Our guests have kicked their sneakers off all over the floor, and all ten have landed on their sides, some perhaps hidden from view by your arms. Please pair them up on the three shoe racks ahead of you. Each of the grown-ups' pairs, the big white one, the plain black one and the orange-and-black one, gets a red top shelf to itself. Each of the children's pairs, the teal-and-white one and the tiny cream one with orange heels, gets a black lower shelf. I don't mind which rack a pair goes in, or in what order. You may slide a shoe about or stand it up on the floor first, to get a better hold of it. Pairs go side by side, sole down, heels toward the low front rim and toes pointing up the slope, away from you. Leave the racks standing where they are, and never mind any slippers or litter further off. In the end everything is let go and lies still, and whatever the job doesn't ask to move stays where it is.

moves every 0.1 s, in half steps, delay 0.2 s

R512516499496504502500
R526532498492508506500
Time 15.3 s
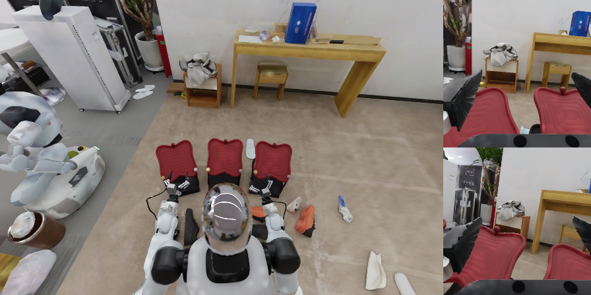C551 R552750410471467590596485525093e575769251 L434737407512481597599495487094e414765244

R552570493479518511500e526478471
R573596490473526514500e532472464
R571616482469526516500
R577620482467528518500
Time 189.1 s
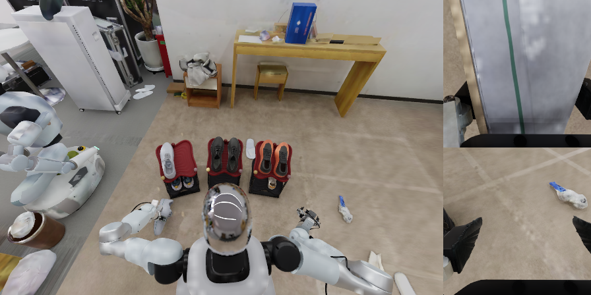C551 R648805370558547567575500434093e636708261 L380869374502599514597501477073e373727304

L500498504
L500496506
L500496506
L500498504
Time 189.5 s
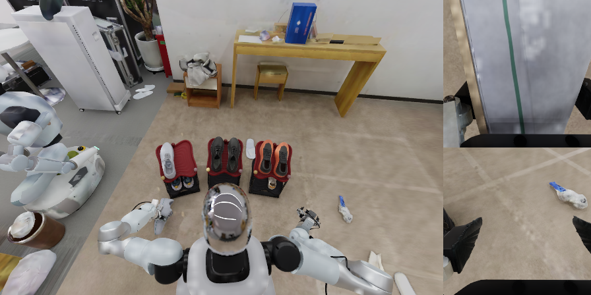C551 R648805370558547567575500434093e636708261 L381868374503599514597500477073e372725305

L498498502
hold
hold
hold
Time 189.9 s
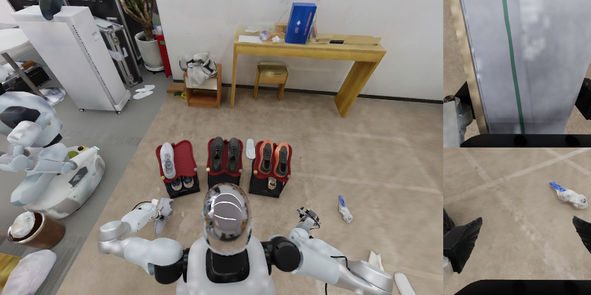C551 R648805370558547567575500434093e636708261 L381868375503599514597500477073e372725305

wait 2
L500480500500504500490
L500460500502510500490
L506422504504524502490
L514396503506534502490
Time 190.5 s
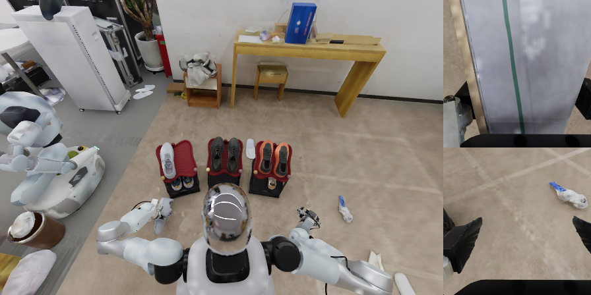C551 R648805370558547567575500434093e636708261 L381866375503599514597501475073e371723303

L532404506510548501490
L544426503510560503490
L556462493508566502490
L558480493510568503490
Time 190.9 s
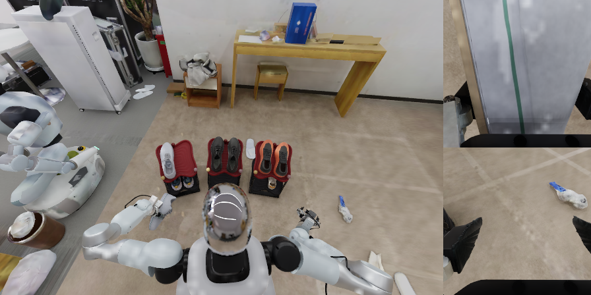C551 R648805370558547567575500434093e636708261 L383848376505598518586505449073e366712297

L552494475504566504490
L546498465500566504490
L543500452494568504490
L537500442490566505490
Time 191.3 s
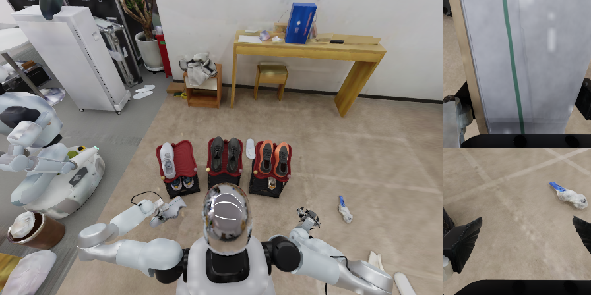C551 R648805370558547567575500434093e636708261 L394844373512598518551510414073e365708296

L530500432488566505490
L524498425488566505490
L509498420488566507490
L497498420486566507490
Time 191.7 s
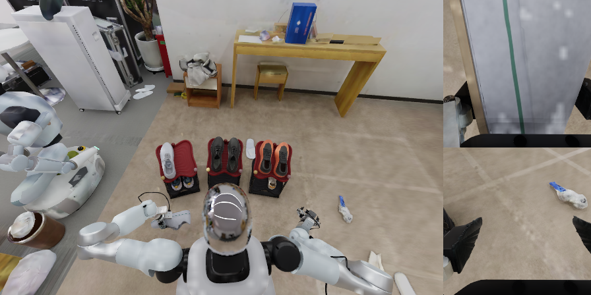C551 R648805370558547567575500434093e636708261 L401844361514599504504504400073e365706297

L478498423481564511490
L466500426481562515490
L454500435481562517490
L447500439479562517490
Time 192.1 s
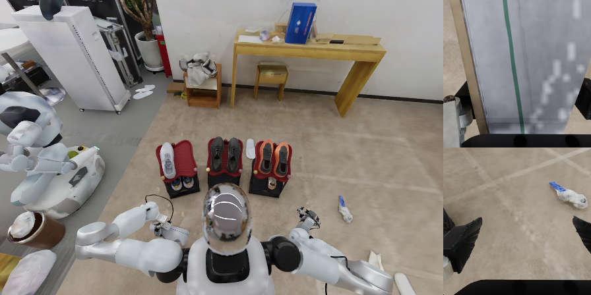C551 R648805370558547567575500434093e636708261 L398843345505599488457491410073e365704297

L437498454479562519490e503514510
L432498464479562519490e505516512
L431500484479560521490
L428502496479560525490
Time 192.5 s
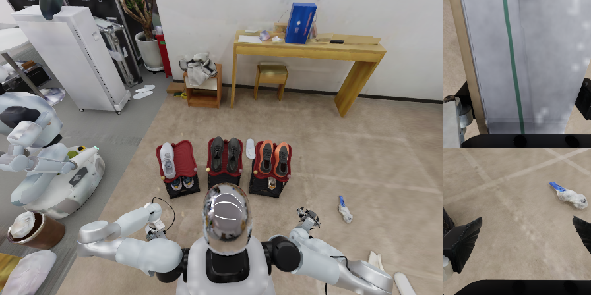C551 R648805370558547567575500434093e636708261 L386843334484596475424472441073e365705299

L425500518482560529490
L422500528484558531490
L424506538486558533490
L425512542486558535490
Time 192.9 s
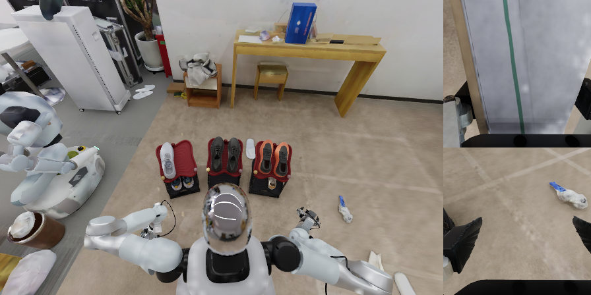C551 R648805370558547567575500434093e636708261 L371843335456586476414451483073e368709307

L438544530484556533490
L449570523484554533490
L465596508486548529490
L476610499489540525490
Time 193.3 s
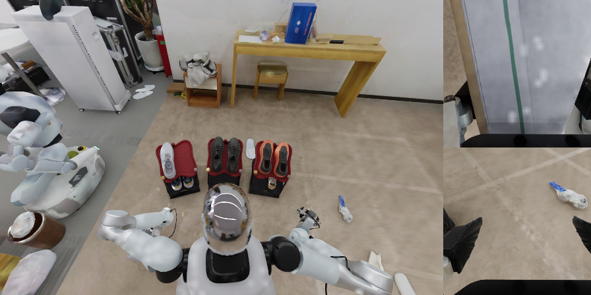C551 R648805370558547567575500434093e636708261 L358848345430571494429433522073e375717317

L484596493491526518490e574588536
L486574493495514512490e563568522
L486548503500508508490
L490538499
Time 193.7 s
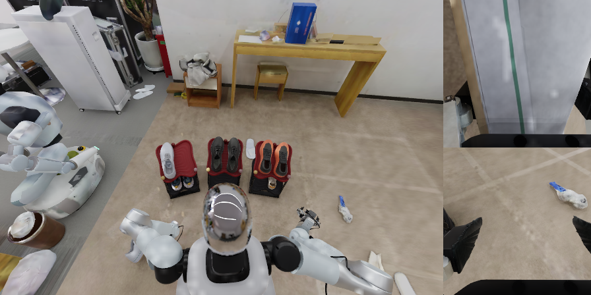C551 R648805370558547567575500434093e636708261 L356868345421561507446427542073e389735326

L492524498
L492516500
L494506502500500502521
L494498502500500502521
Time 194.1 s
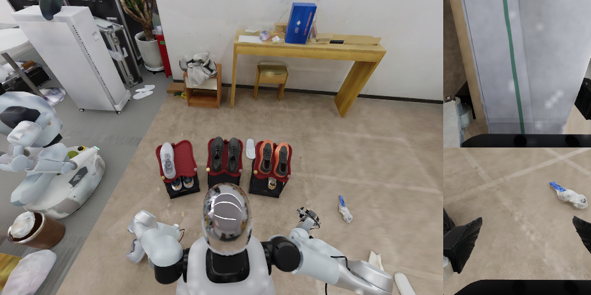C551 R648805370558547567575500434093e636708261 L355875345420560508449426543073e395742327

L492494504500500500519
L492492504500500500508e501488512
L494494502e503492512
hold
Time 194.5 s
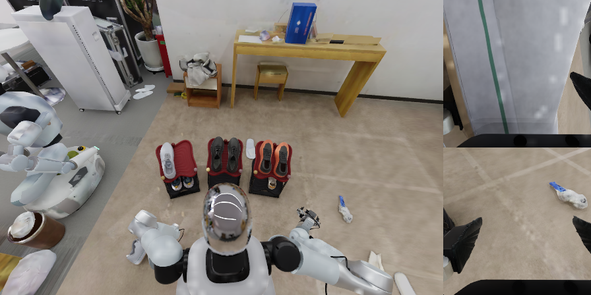C551 R648805370558547567575500434093e636708261 L354875346420560508449426543092e395742327

hold
hold
L508496498
L516490497
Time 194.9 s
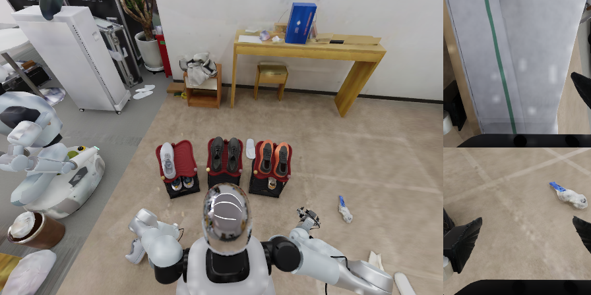C551 R648805370558547567575500434093e636708261 L354875346420559508449425543093e395741328

L534482496
L546474495
L556472495
L560468493500498496500
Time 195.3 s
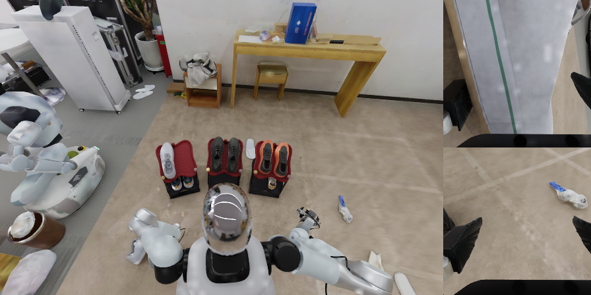C551 R648805370558547567575500434093e636708261 L358872346420559509450425543093e395740329

L556450493500478492500
L552434493501460488500e480438527
L540422500501438482500e470416526
L528418496499424478500
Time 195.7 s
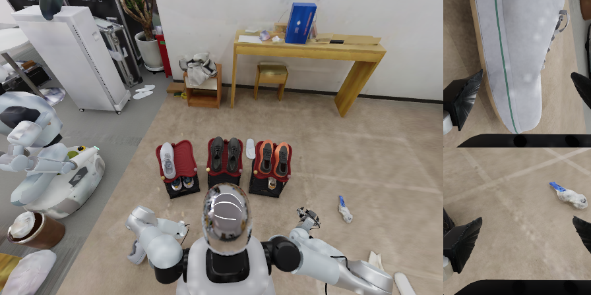C551 R648805370558547567575500434093e636708261 L369863342421561499443427538093e392734330

L505440488501414478500
L495466480503412478500
L480488469503410482500e469466478
L472498464505408484500e475478477
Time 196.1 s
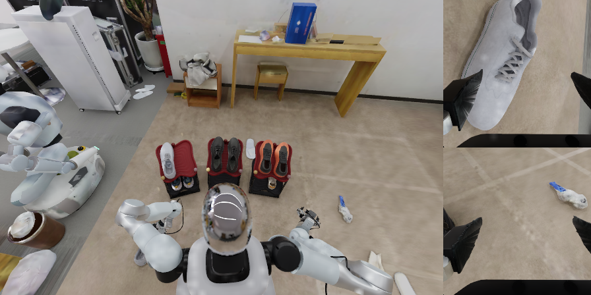C551 R648805370558547567575500434093e636708261 L374850338444572459421438500093e384720331

L464500464505410488500
L458500458502408492500
L464504458504408492500
L462504456508408494500
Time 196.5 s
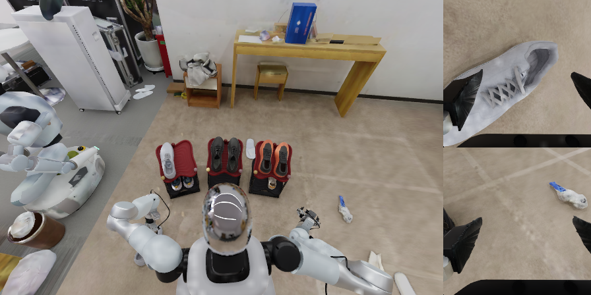C551 R648805370558547567575500434093e636708261 L371849330490577438432449448093e378716324

L461504452510408499500
L463504450510408501500
L467504450512408501500
L467504450514410501500
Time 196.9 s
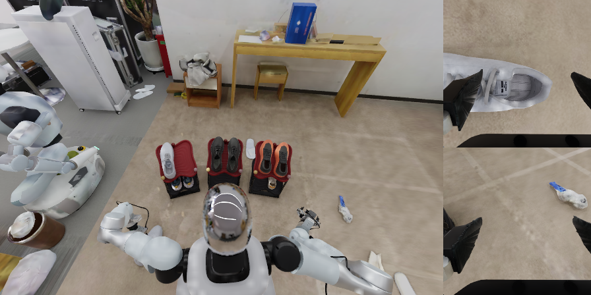C551 R648805370558547567575500434093e636708261 L366850322533581451478456413093e372718311

L465504446518412503500
L469506444520412505500
L475504440520416505500e480452403
L481504441518422505500e489456421
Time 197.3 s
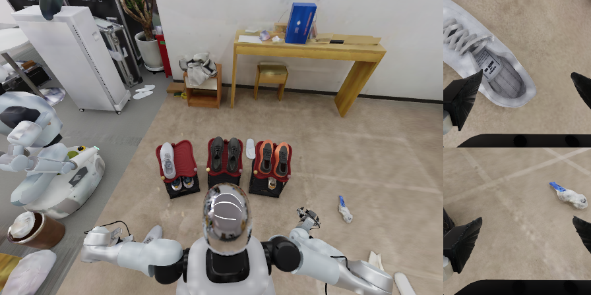C551 R648805370558547567575500434093e636708261 L359851314552585493539469413093e366713292

L489502455514444505500
L496502464508464502500
L503502486504482500500
L503502486
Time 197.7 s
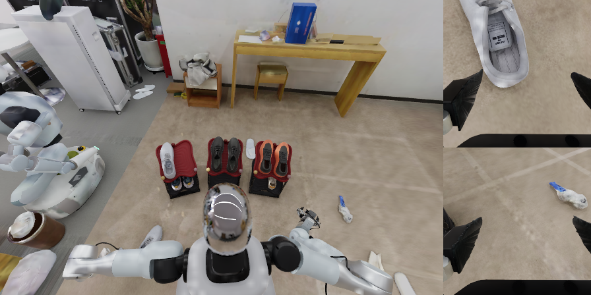C551 R648805370558547567575500434093e636708261 L354851306543586528577481439093e363706279

hold
hold
hold
L508512506500494500481
L517524515500490500481
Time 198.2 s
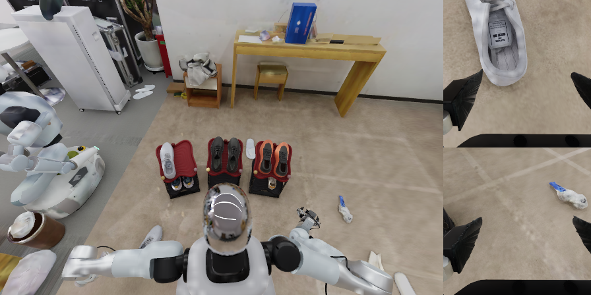C551 R648805370558547567575500434093e636708261 L355852304542586530579481442093e363705278

L535542522500488498460
L540552528502484498468
L535548522500490500475
L527540516500496500489
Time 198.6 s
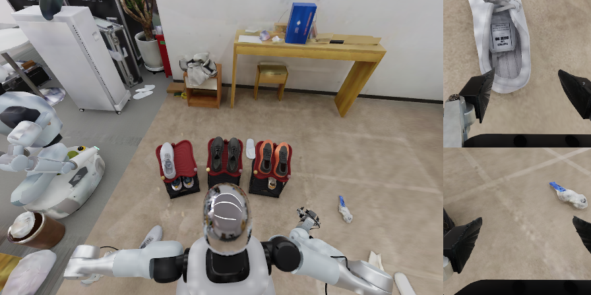C551 R648805370558547567575500434093e636708261 L358857308539586534584482449062e364708279

L517534515500500500495
L515534515
L513534515
L513536515e510534495
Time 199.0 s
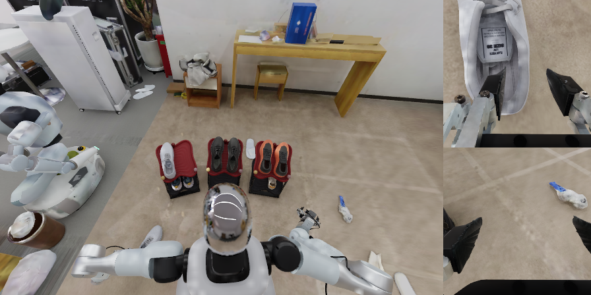C551 R648805370558547567575500434093e636708261 L363866311538585535585482451044e365715281

L515536515e510536493
L513534515
L509526513
L506522508
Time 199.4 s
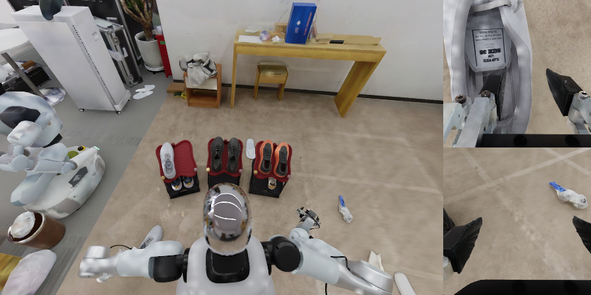C551 R648805370558547567575500434093e636708261 L367873314538585535585482451044e367722281

L500510504500498500460
L500504502500500500460
L500500498500500500466
L500500500500500500485
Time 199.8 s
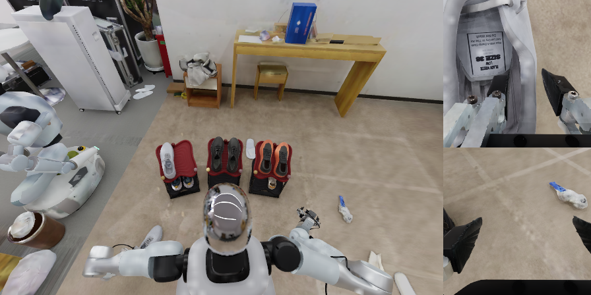C551 R648805370558547567575500434093e636708261 L368876316538585535586482452024e369725282

L498498500500500500487
L498498500500500500487
L498478502500500500488
L498456502
L500424506e476420473
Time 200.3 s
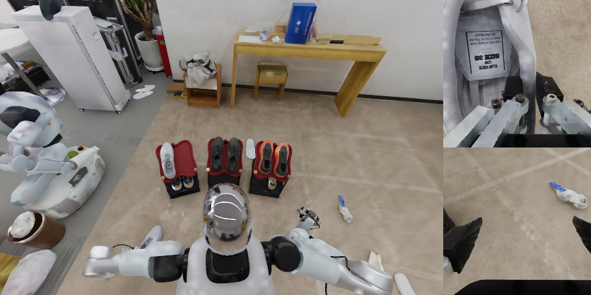C551 R648805370558547567575500434093e636708261 L368875315539585535585481451013e368724281

L506404506e474400466
L508414508
L510434509
L512468505
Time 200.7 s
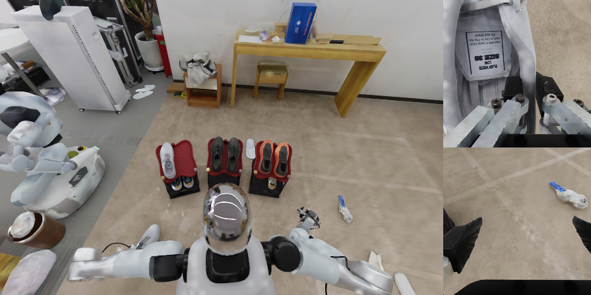C551 R648805370558547567575500434093e636708261 L366861314538586534586482452013e364710277

L508488508
L506498508
L504498508
L502498506
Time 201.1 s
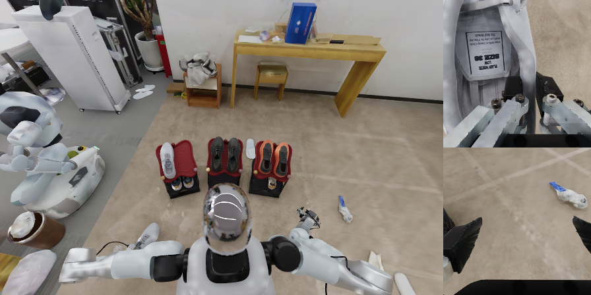C551 R648805370558547567575500434093e636708261 L367855314538586534586481452013e363703276

L502498506
L502498504
L502498504
hold
hold
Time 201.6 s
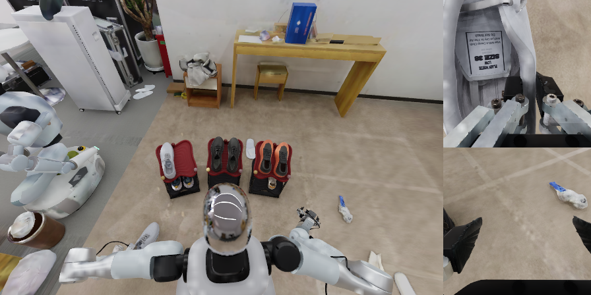C551 R648805370558547567575500434093e636708261 L368855315538586535585481452013e363703276

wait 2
L512484495504496500490
L523468489506494500490
L552438473508490498490
L574414466512484499490
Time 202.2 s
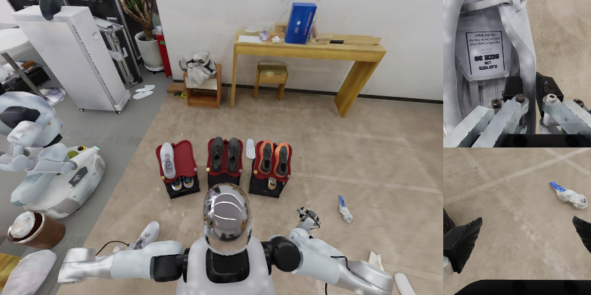C551 R648805370558547567575500434093e636708261 L369852316537585538586483452013e363700275

L594398471514482495490
L603396480512482495490
L601398512512482495490
L600402538514482495490
